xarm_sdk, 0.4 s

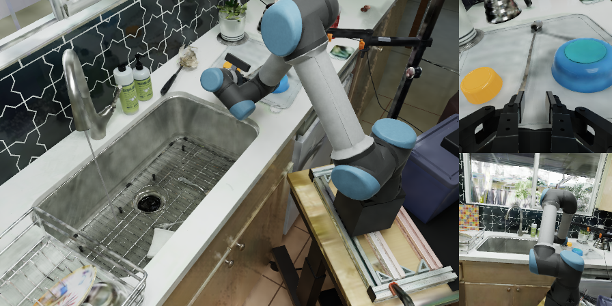R 263 -556 58, -57 -63 -53, -64 74 -20, 26. Camera 635 671 974, -17 -67 -72, -97 25 0
arm.set_servo_cartesian([262.5, -556.1, 57.5, -159.1, -55.6, -156.7])
arm.set_gripper_position(258)

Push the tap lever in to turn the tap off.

arm.set_servo_cartesian([304.5, -527.6, 82.6, -160.2, -57.7, -148.8])
arm.set_gripper_position(398)
